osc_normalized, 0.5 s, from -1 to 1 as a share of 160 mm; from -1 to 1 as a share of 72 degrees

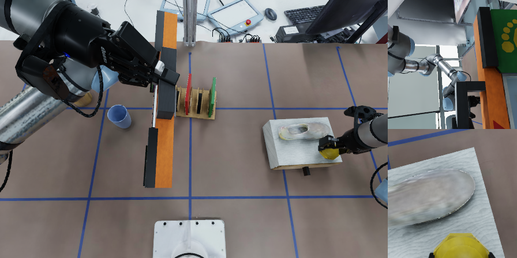R 362 -527 125, 0 0 -100, -22 -97 0, 68. L 380 29 549, -33 -90 -30, 10 28 -95, 15. Camera 191 -3 820, 35 -2 -94, -2 -100 2

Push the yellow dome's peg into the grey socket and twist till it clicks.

[0.001, 0.001, 0.389, 0.000, 0.000, 0.000, 0.35, 0.000, 0.000, 0.000, 0.000, 0.000, 0.000, 1.00]
